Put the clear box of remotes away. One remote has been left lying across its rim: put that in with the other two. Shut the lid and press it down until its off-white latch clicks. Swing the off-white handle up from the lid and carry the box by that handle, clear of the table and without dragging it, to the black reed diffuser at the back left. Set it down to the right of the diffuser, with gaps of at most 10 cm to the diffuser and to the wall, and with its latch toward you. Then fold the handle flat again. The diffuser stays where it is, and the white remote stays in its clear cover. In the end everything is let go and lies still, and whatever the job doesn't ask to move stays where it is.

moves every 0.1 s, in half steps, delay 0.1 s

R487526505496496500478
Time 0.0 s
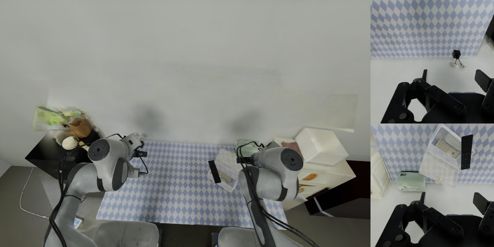C547 R581681347502589546400501504088e559636199 L431680356504588548400500508088e435638205

R474554506493494499478
R462576510490492498480
R454590514488490499491
R450594516489490501500
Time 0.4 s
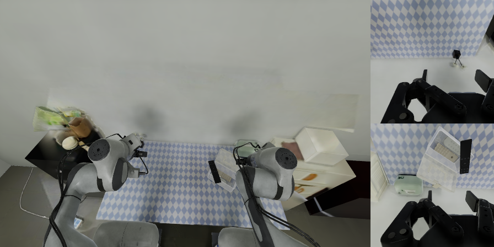C547 R579687348502590543400501502066e560634201 L431680356504588548400500508088e435638205

R450590516490490503500
R450590516490490503500
R448592517490492503500
R450590516492492502500
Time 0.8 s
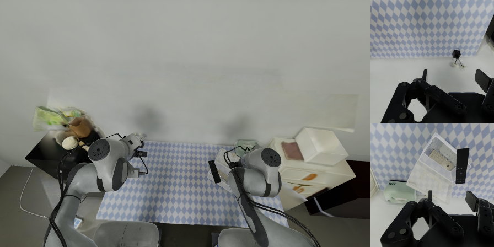C547 R573700349500593537400502496066e562629207 L431680356504588548400500508088e435638205

R448592517490492503500
R447592515490492503500
R449590515490492503500
R449590515490492503500
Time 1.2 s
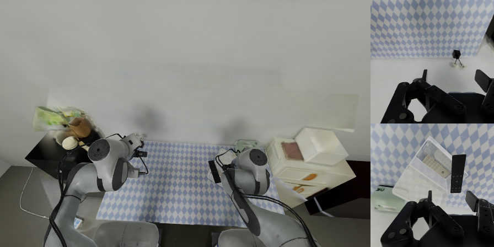C547 R567713351499595531400502490066e564623215 L431680356504588548400500508088e435638205

R449590515490492503500
R451586514490494503500
R461566511492496502500
R467556510493498504500
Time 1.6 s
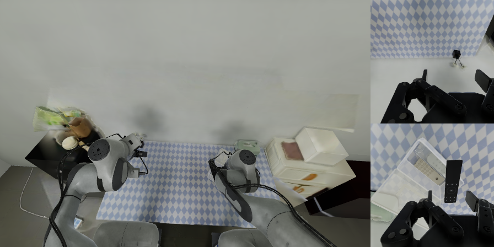C547 R560725353498597526401502485066e565617227 L431680356504588548400500508088e435638205

R471546510495498503500
R472538512496498502500
R474532511496498502500
R474526511
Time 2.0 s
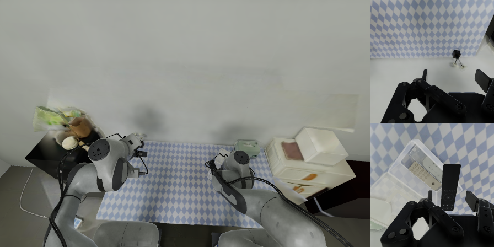C547 R557733353498597523401502483066e565613236 L431680356504588548400500508088e435638205

R477522512497500504500
R479518511
R480516510
R480516510499500503500
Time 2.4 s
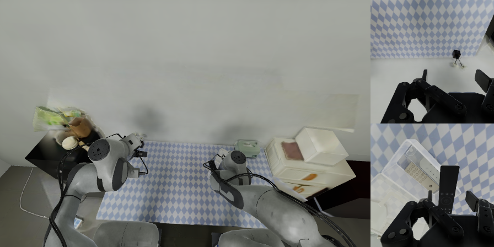C547 R556737354498598521402501482066e565612241 L431680356504588548400500508088e435638205

R482514509
R484508508
R487504509
R488500508
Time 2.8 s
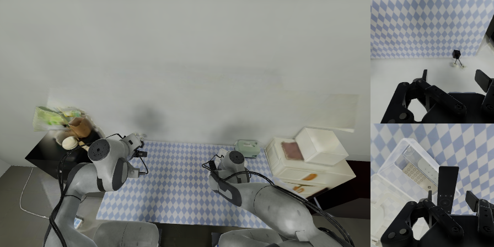C547 R555739354498598520402501481066e565611244 L431680356504588548400500508088e435638205

R488498506
R489496505
R489496505
R491496505
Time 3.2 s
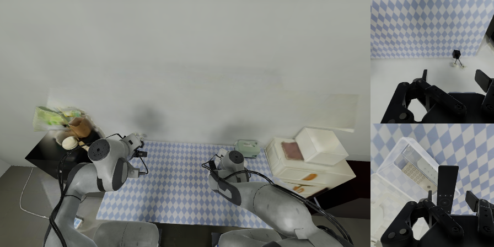C547 R554739355497598520402501481066e565611245 L431680356504588548400500508088e435638205

R495498503
hold
hold
hold
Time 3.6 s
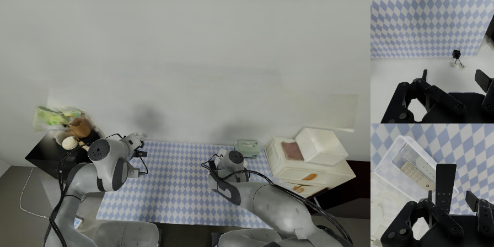C547 R553739355496598521402500482066e565611246 L431680356504588548400500508088e435638205

hold
R500530500
R500560500
R499560498
R501572493
R501574493
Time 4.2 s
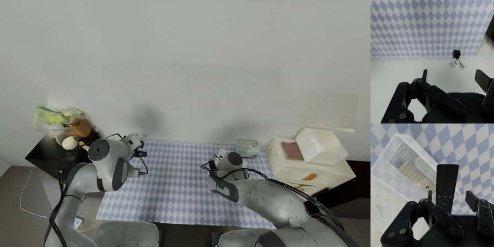C547 R553744356496598521402500482066e564610252 L431680356504588548400500508088e435638205

R501566493
R500558491
R500538491
R500520491
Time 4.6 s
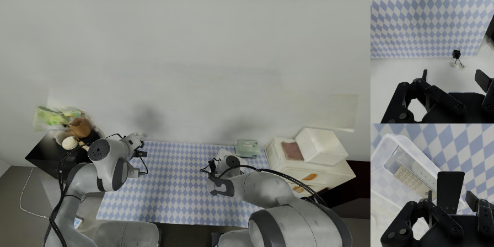C547 R553753356496598521402500482066e563610262 L431680356504588548400500508088e435638205

R499506494
R499496494
R499494494500500500460
R499494494500500500460
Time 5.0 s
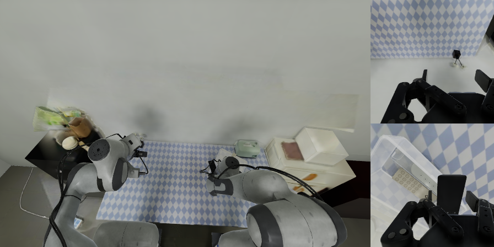C547 R553755356497598520402500482064e563610265 L431680356504588548400500508088e435638205

R499494494500500500460
R499494494500500500460
R499494494500500500460
R499494494500500500460
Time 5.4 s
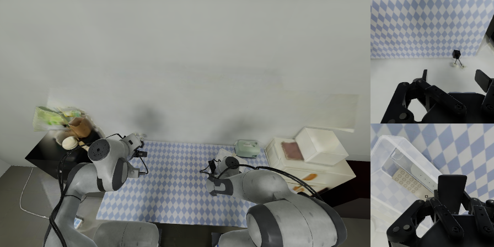C547 R553755356497598520402500482046e563610265 L431680356504588548400500508088e435638205

R502494495500500500460
R502494495
R502496495
R503498492
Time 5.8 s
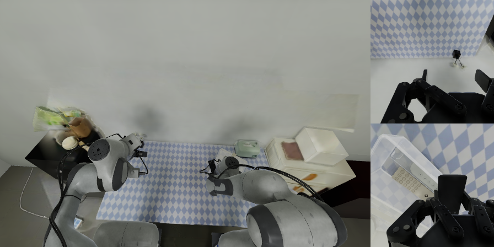C547 R553754356496598521402500482046e563610264 L431680356504588548400500508088e435638205

R503500492
R502474495
R501448497
R507434501500492500490
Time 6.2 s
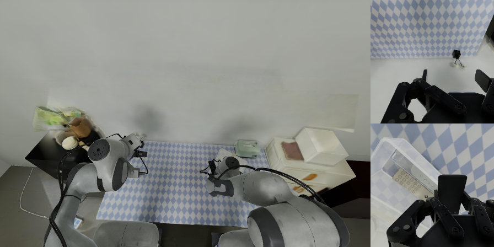C547 R553753355497598520402500482046e563610261 L431680356504588548400500508088e435638205

R513428504499486498490
R528444506496474497490
R540464509493464495490
R550480511490456494490
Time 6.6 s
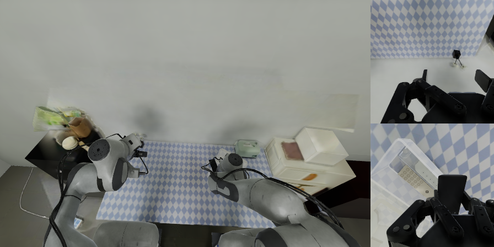C547 R555745354496598518403501476046e565610251 L431680356504588548400500508088e435638205

R554492513489450492490
R556496514489448492490
R558498518488446490490
R561500519489446488490
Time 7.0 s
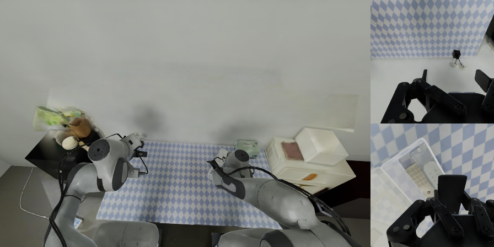C547 R560743353494599513410500456046e567611249 L431680356504588548400500508088e435638205

R564500519489446488490
R563502522489450488490
R560504521489454488490
R554506522490460489490
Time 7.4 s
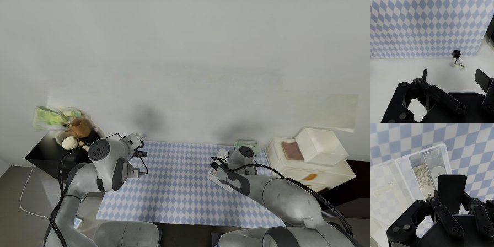C547 R567741352495600507423500436046e569611250 L431680356504588548400500508088e435638205

R543508523493472490490
R540508522493476490490
R539508520493476490490
R541506520493476490490
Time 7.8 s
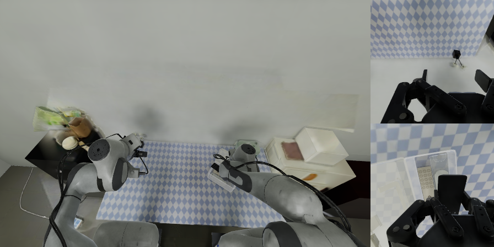C547 R570741352495600504432500427046e570611252 L431680356504588548400500508088e435638205

R544506520495476489490
R547506521495476489490
R541506520495480491490
R535506520495486491490
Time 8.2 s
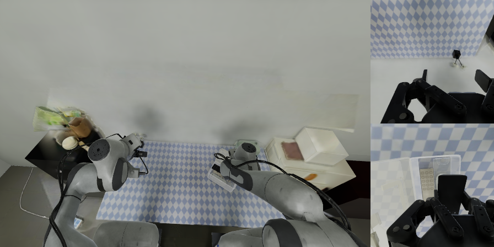C547 R572741352497600502439499421046e570611253 L431680356504588548400500508088e435638205

R530506520496490493490
R528508520496492493490
R528508520496494493490
R525508519498494492490
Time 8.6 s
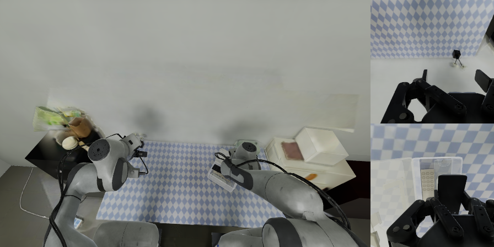C547 R573741353497600501441499419046e570610254 L431680356504588548400500508088e435638205

R522506518497496495490
R515506512
R508504507
R504502503
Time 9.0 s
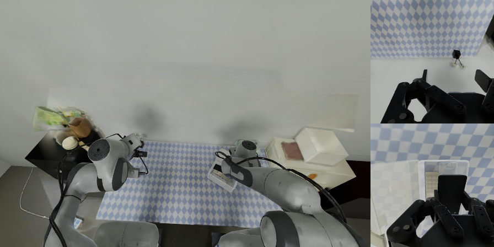C547 R576742355500600500443500418046e570610257 L431680356504588548400500508088e435638205

hold
R496496497
R496496497
R498496496
R498496496
R498496496
R498496496
R498496496
R497498495
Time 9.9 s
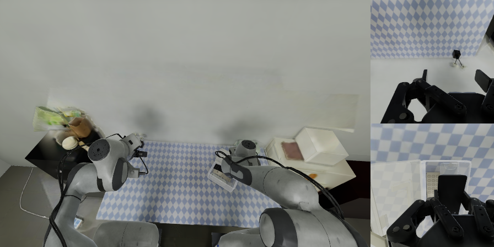C547 R577742355500600499443500418046e570610258 L431680356504588548400500508088e435638205

R497500495
R497502495
R498502496
R498502496
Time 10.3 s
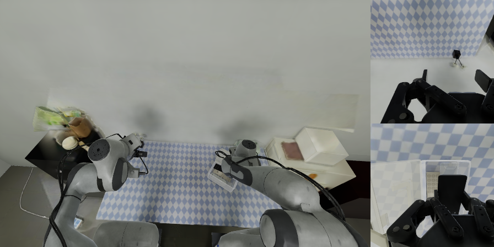C547 R577742355500600499443500418046e570610258 L431680356504588548400500508088e435638205

hold
hold
hold
hold
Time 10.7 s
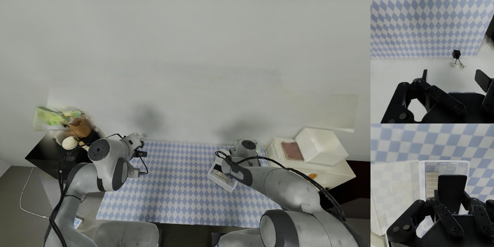C547 R576742355500600499443499418046e570610257 L431680356504588548400500508088e435638205

hold
R503522487
R505544475
R504564473
R505578479
R509584491
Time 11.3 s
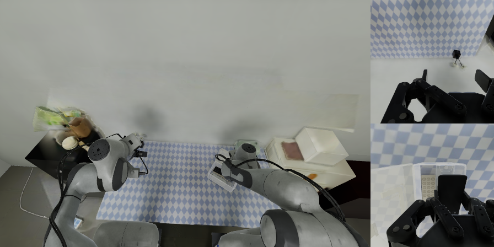C547 R576747351499600499443499418046e570610258 L431680356504588548400500508088e435638205

R511588504
R512580514
R512572523
R506560526
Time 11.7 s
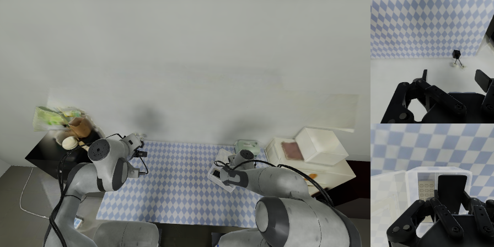C547 R577756349500600500443500418046e569611266 L431680356504588548400500508088e435638205

R505552529
R507544528
R509538531
R505526533
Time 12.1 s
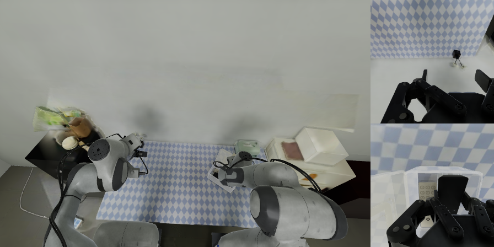C547 R577762351499600499443499418046e568611273 L431680356504588548400500508088e435638205

R503518532
R503516528502498499514
R503516523502498499511
R503516519502498499511
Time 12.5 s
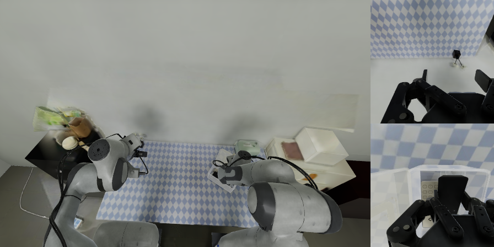C547 R577762352500600500443499418049e567612276 L431680356504588548400500508088e435638205

R503516519500500500505
R502516517
R503514519
R504514516
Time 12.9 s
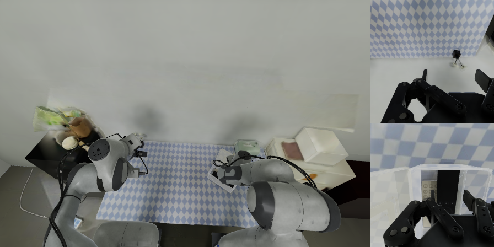C547 R577763353499600500443500418057e567612277 L431680356504588548400500508088e435638205

R504512512
R503508505
hold
hold
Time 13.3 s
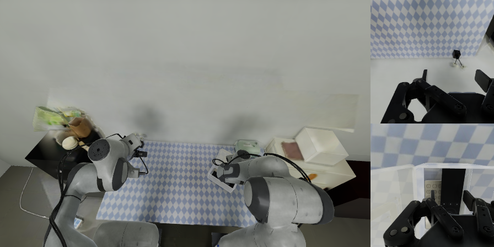C547 R577765355500600500443500418057e566613280 L431680356504588548400500508088e435638205

R500470513
R501444529
R499404534
R497372529
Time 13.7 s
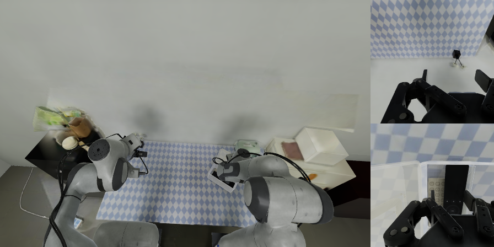C547 R577763358500600500443500418057e567613279 L431680356504588548400500508088e435638205

R488340517
R482322509
R482314500500502496531
R485312496500502496531
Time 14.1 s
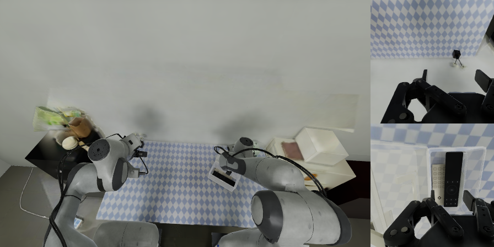C547 R575743364498600500444499417058e568611268 L431680356504588548400500508088e435638205

R512332519499502494529
R538354544498504492519
R560408561495504491509
R572454571495504489500
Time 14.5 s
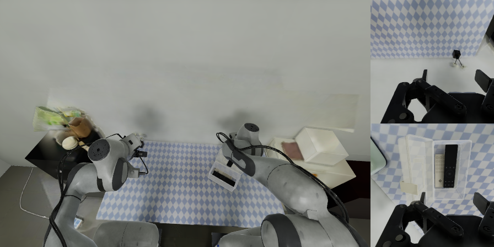C547 R573719370496600503445500417088e570610257 L431680356504588548400500508088e435638205

R577490573493504490500
R573530569491502491500
R565554561490502494500
R555564555491502496500
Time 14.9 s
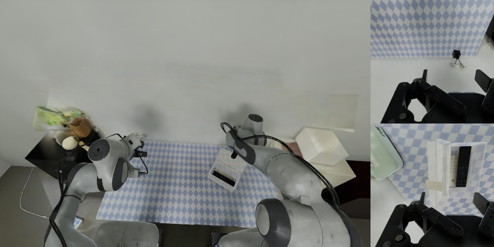C547 R581716380499600503444501417088e569611266 L431680356504588548400500508088e435638205

R538578535495502498500
R522586513
R512586496
R498578470
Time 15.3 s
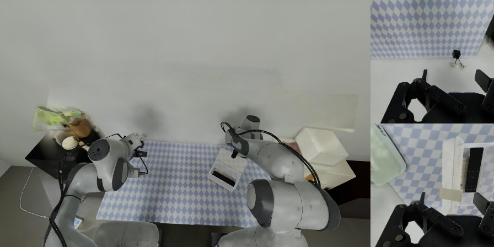C547 R585728386499600500444499417088e568612278 L431680356504588548400500508088e435638205

R486572446
R469546426
R453522412
R444498403
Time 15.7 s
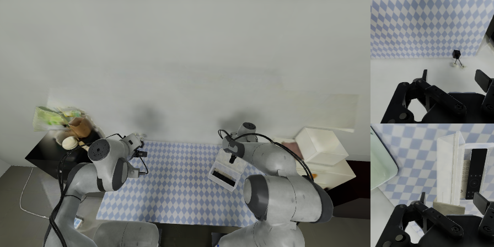C547 R583739381500600498444498417088e567613280 L431680356504588548400500508088e435638205

R439480396
R457476414504504496500
R455486406
R454496400
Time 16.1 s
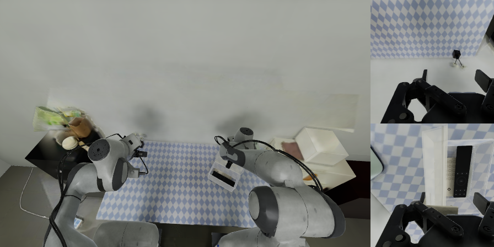C547 R575738372498600499444498417088e567611272 L431680356504588548400500508088e435638205

R453504398
R454508400
R463506413504502496500
R469504426504502496500
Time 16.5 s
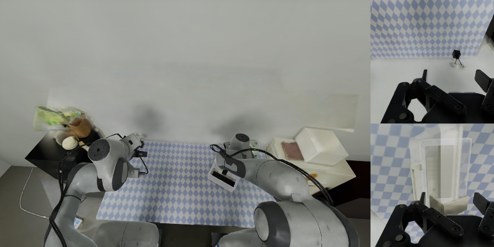C547 R568740361498600498444497417088e568610263 L431680356504588548400500508088e435638205

R482502446504504496500
R490502462504504496500
R502504481504504494500
R508508494504502494500
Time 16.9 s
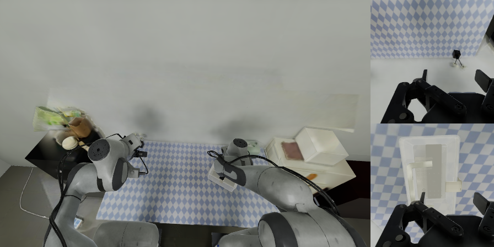C547 R563741355497600498444497417088e569610258 L431680356504588548400500508088e435638205

R517510507504502494460
R525514519504502494460
R531518525502502495460
R535518529501502493461
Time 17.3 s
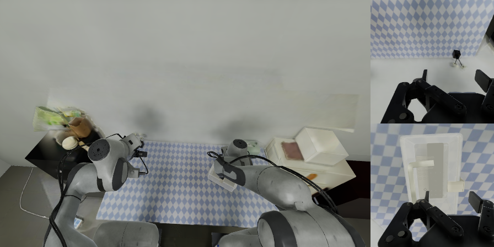C547 R564742357497600500444498417069e568610259 L431680356504588548400500508088e435638205

R531512527499502494471
R530512523499500494481
R528512520500500496492
R522510513
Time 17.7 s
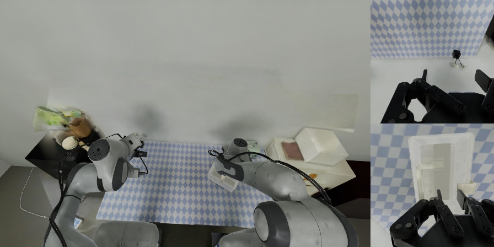C547 R567744360498600500443499418035e568610264 L431680356504588548400500508088e435638205

R517510507
R511508504
R507508501
R506508499
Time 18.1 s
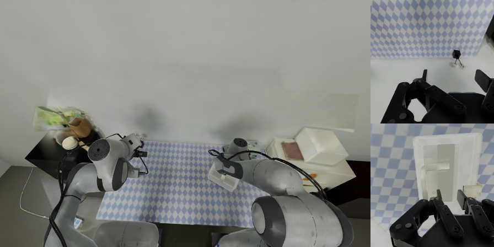C547 R568746362499600500443499418035e567611267 L431680356504588548400500508088e435638205

R505508497
R505508497
R505508497
R504510496
R504510496
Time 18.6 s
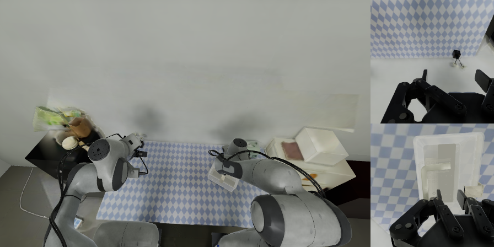C547 R568747362499600500443500418035e567611268 L431680356504588548400500508088e435638205

R504510496
R504508496
R504506496
R504504494
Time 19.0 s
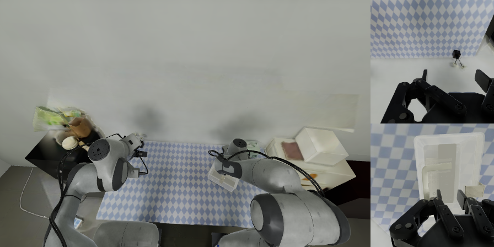C547 R568748362499600500443500418035e567611269 L431680356504588548400500508088e435638205

R504504494
R504504494
R504504494
R504504494
R504504494
R504504494
R504504494
R504504494
R504482494499494498500
R504458494499488498500
R505452497499488498500
R509446500499492498500
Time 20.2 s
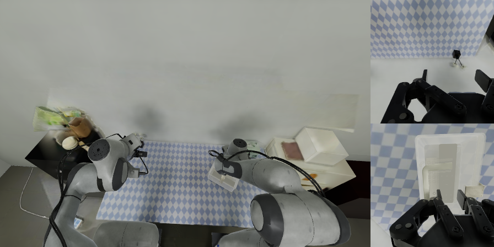C547 R568747362499600500445500417035e567611268 L431680356504588548400500508088e435638205

R522454520
R533466535
R536476536
R537490537
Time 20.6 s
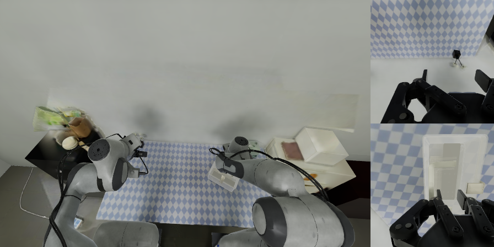C547 R570743365499600502447501415035e568611267 L431680356504588548400500508088e435638205

R531498536495498498500
R526502534495498498500
R519498529
R513502521
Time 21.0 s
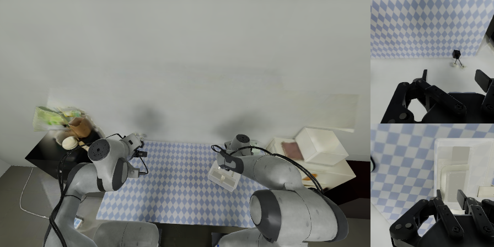C547 R573744369501600501448502415035e567611271 L431680356504588548400500508088e435638205

R507502514
R503500510
R503500510
R502500513
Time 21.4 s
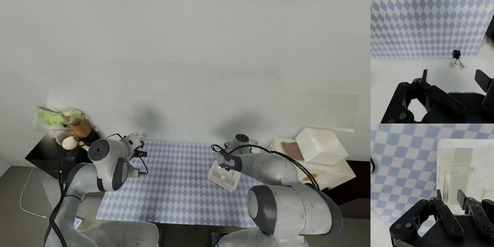C547 R574746369501600500448501415035e567612274 L431680356504588548400500508088e435638205

R502500513
R502500513
R502498513
R501500511
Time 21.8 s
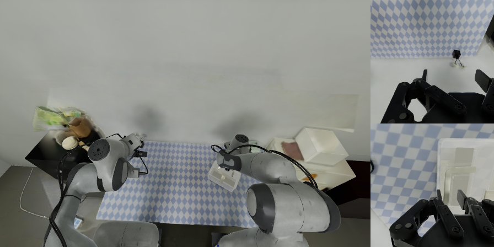C547 R574748369501600500448501415035e567612275 L431680356504588548400500508088e435638205

R501500511
R501502511
R503502510
R503502510
R503502510499502503465
R503502510499502503465
R502502508499502503468
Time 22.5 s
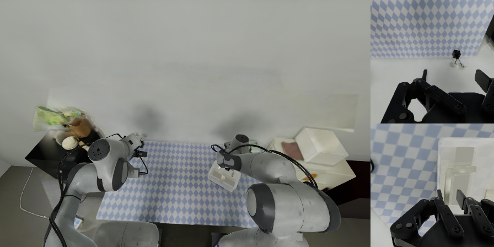C547 R574747370501600500448501415028e567612275 L431680356504588548400500508088e435638205

R504502507498500501478
R504498503498500501488e499500503
R504498503498500501489
R504496503498500501490
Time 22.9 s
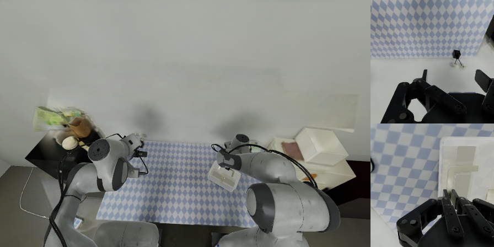C547 R574747370500600500448500415011e567612276 L431680356504588548400500508088e435638205

R504498503
R504498503
R504498503
R504498503
R504498503
R503498501
R503498501
hold
